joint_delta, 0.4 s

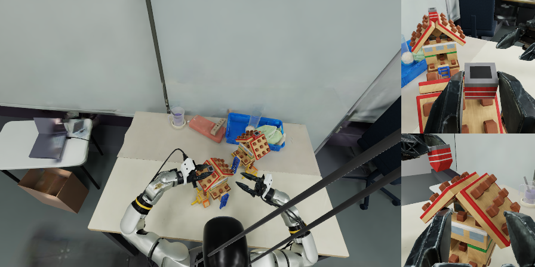R joints -17 -65 -8 -20 75 23 37, 299 -100 282, 50 87 3, 87 -50 -2, 44. L joints -63 72 -23 -13 -88 38 -29, 308 35 328, 39 -91 -12, -92 -39 -4, 25. Camera -103 78 1016, 66 -1 -75, 2 -100 3

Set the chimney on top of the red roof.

R500498494503504500500501 L348435438563448636651475
